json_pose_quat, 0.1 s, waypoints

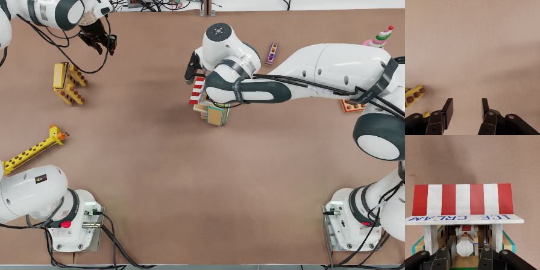R 419 -10 143, 2 1 -100, 97 -26 2, 34. L 582 418 203, -1 0 -100, -19 -98 0, 44. Camera -89 23 1038, 35 1 -94, 0 -100 -1
{"right": {"position": [0.419, -0.010, 0.143], "rotation": [0.004, 0.793, 0.609, 0.011], "gripper": 0.034}, "left": {"position": [0.582, 0.418, 0.203], "rotation": [0.002, 0.996, -0.093, -0.003], "gripper": 0.044}}

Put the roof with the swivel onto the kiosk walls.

{"right": {"position": [0.417, -0.013, 0.163], "rotation": [0.003, 0.793, 0.609, 0.004], "gripper": 0.033}, "left": {"rotation": [0.005, 0.996, -0.088, -0.004]}}
